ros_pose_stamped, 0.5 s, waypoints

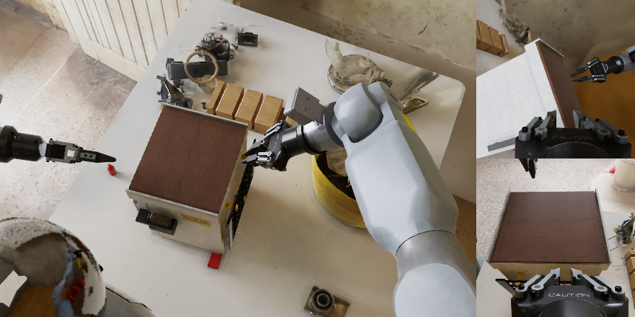R 448 -29 275, -13 60 -79, 98 21 0, 17. L 316 195 290, 42 -87 -25, -28 -39 88, 27. Camera 43 -229 1156, 40 22 -89, 47 -88 0
right_pose: {position: {x: 0.4484, y: -0.0293, z: 0.2751}, orientation: {x: -0.596, y: -0.734, z: -0.203, w: 0.255}}
right_gripper: {position: 0.0170}
left_pose: {position: {x: 0.3159, y: 0.1947, z: 0.2899}, orientation: {x: 0.792, y: 0.006, z: 0.264, w: 0.551}}
left_gripper: {position: 0.0273}

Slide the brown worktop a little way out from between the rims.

right_gripper: {position: 0.0185}
left_pose: {position: {x: 0.3184, y: 0.2237, z: 0.2661}, orientation: {x: 0.659, y: 0.263, z: 0.282, w: 0.646}}
left_gripper: {position: 0.0280}
